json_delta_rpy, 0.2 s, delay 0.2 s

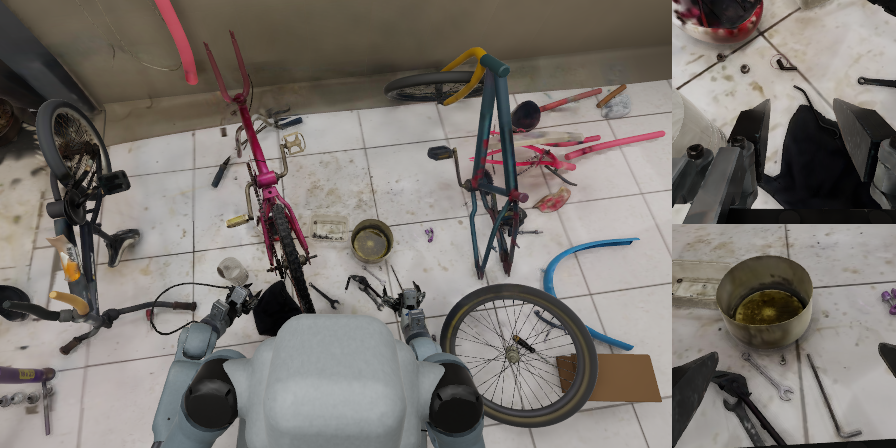R 296 -217 226, 79 10 -60, 13 -99 0, 101. L 271 280 221, 62 -34 -71, -50 -87 -2, 41. Camera 63 -2 1463, 34 0 -94, 2 -100 0

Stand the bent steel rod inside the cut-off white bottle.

{"left": {"position": {"x": -6.7, "y": -9.5, "z": -28.3}, "rotation": {"roll": 0.9, "pitch": 1.4, "yaw": -2.5}, "grip": 0.24}}
